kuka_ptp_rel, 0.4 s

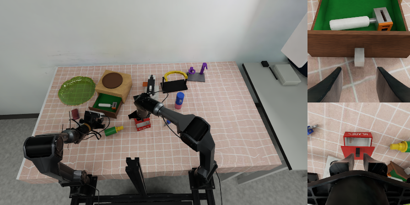R joints 46 108 -86 -6 62 33, 297 -8 122, 19 6 -98, -29 96 1, 19. L joints 3 92 -22 35 -30 -20, 337 250 55, 73 -24 -64, -31 -95 1, 39. Camera -158 -44 950, 55 -3 -83, -6 -100 0

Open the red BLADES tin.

R: PTP_REL {A1 2.25, A2 -8.34, A3 6.04, A4 -5.21, A5 0.02, A6 -14.61}
R: GRIP(0.0)
L: GRIP(39.6)
